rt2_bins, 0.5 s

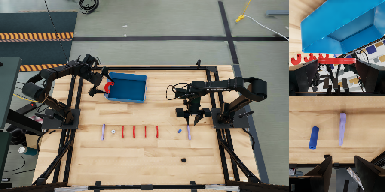R -45 -254 88, -64 0 -77, 0 -100 -1, 32. L 174 213 110, -27 -79 -56, 79 -51 34, 71. Camera -289 18 1036, 40 -1 -92, -1 -100 1

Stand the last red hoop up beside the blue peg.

0 128 128 128 128 128 128 152 100 89 130 130 76 75 157
